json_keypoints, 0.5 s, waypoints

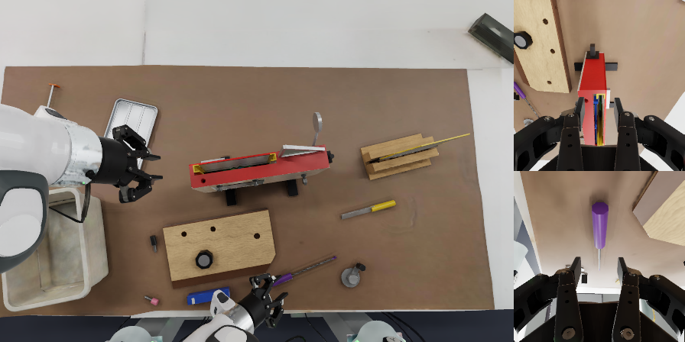R 224 -71 65, 25 -66 -71, 93 36 0, 47. L 532 209 337, 4 -30 -95, 99 15 0, 38. Camera 451 16 885, 13 -3 -99, -1 -100 3
{"right": {"points": [193.3, 7.8, 150.1, 192.4, -83.3, 65.1, 255.1, -59.0, 65.1]}, "left": {"points": [526.5, 245.3, 450.8, 560.3, 213.1, 336.6, 503.1, 204.6, 336.7]}}

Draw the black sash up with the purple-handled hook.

{"right": {"points": [192.9, 8.9, 124.2, 191.2, -82.1, 39.1, 254.5, -58.2, 39.2]}, "left": {"points": [527.7, 246.3, 450.4, 561.4, 213.5, 336.3, 504.2, 205.5, 336.3]}}
